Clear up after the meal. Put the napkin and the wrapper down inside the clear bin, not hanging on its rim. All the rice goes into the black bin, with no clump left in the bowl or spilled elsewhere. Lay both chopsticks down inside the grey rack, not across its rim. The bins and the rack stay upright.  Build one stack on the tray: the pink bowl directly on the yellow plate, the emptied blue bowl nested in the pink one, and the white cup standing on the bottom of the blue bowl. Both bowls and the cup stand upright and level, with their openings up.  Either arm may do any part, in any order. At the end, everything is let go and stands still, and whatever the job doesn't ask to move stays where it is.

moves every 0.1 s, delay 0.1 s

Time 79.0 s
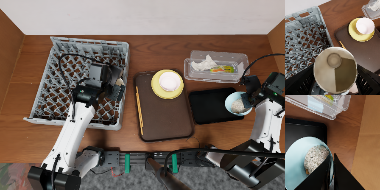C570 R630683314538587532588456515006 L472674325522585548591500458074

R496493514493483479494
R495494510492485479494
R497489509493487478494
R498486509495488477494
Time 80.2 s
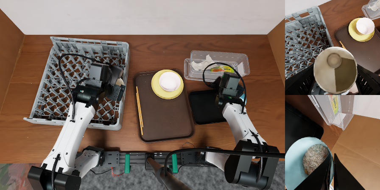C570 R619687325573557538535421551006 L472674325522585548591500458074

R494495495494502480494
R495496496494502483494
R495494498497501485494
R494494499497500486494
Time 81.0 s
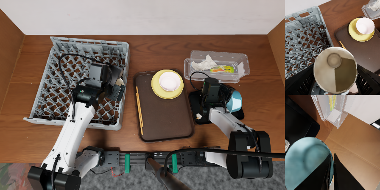C570 R613687325587530539505416554006 L472674325522585548591500458074

R494498501496500492494
R497499499495500494494
R499497500498500496494
R499497501
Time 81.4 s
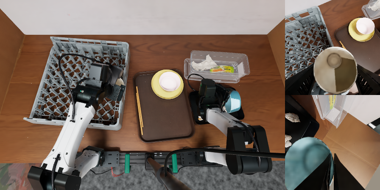C570 R611687325589525538500417556006 L472674325522585548591500458074

R499498501
R499498502
R499498502
R499498502
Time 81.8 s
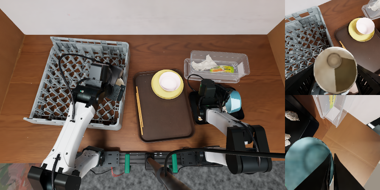C570 R611686324589524538498418557006 L472674325522585548591500458074

hold
hold
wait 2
R504485506506502505494
R508471511512504509494
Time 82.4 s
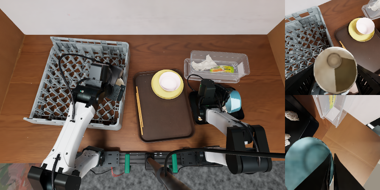C570 R611687324589524538497419558006 L472674325522585548591500458074

R509461515518505516494
R508458515524506521494
R507465513524505525494
R506471512524505526494
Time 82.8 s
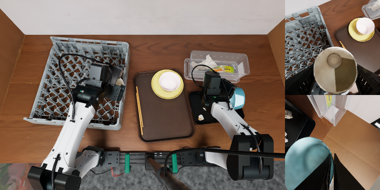C570 R613680326588532534507419557006 L472674325522585548591500458074

R504474512523505527494
R502476512522505527494
R498482514520505528494
R494488516517504529494
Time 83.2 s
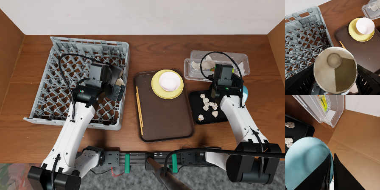C570 R615673328580550534533417545006 L472674325522585548591500458074

R485493518516504529494
R479499520514503530494
R469504522513502530494
R462506523512501530494
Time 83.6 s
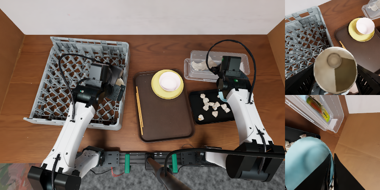C570 R611672332566566536555425537006 L472674325522585548591500458074

R469504519510501523494
R464505519510501524494
R461506519509502526494
R456508521508502529494
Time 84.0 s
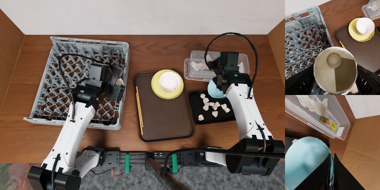C570 R604675336553575540569435532006 L472674325522585548591500458074

R453509522508502531494
R452508522508502532494
R450507521508502532494
R449507521507502532494
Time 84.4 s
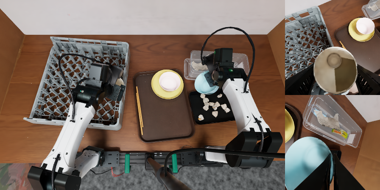C570 R592679341533584544583452529006 L472674325522585548591500458074

R449507522507502532494
R450511518505503532494
R451515513503503532494
R461513506501502526494
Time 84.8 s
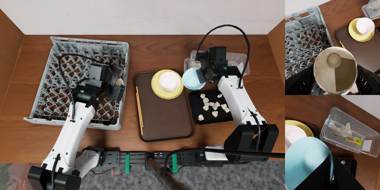C570 R578684348509587549594476525006 L472674325522585548591500458074

R460515504499501526494
R457514508500501527494
R452517511501501530494
R451522509500501531494
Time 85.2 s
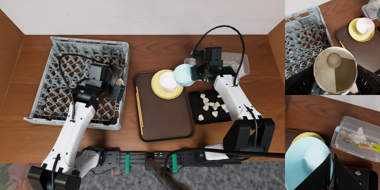C570 R567687353491584554597496523006 L472674325522585548591500458074

R463519502498501525494
R473525497496500519494
R480527496497500514494
R483530496496499511494
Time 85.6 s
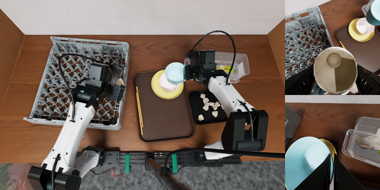C570 R558694357476579557597513522006 L472674325522585548591500458074

R485529494495499510494
R488523495497499509494
R490518495497499508494
R491515494497499507494
